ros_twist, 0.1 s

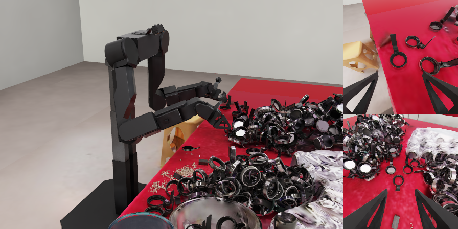R 601 -141 201, 69 43 -59, 53 -85 0, 60. L 394 544 95, 33 70 -63, 91 -42 0, 99. Base. Camera 951 -1727 835, -34 88 -34, 93 36 0

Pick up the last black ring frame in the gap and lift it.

right_twist: {linear: {x: -0.087, y: 0.036, z: -0.311}, angular: {x: -0.04, y: 0.21, z: -0.04}}
right_gripper: {position: 0.060}
left_twist: {linear: {x: 0.000, y: 0.000, z: 0.000}, angular: {x: 0.00, y: 0.00, z: 0.00}}
left_gripper: {position: 0.100}
cmd_vel: {linear: {x: 0.000, y: 0.000}, angular: {z: 0.00}}
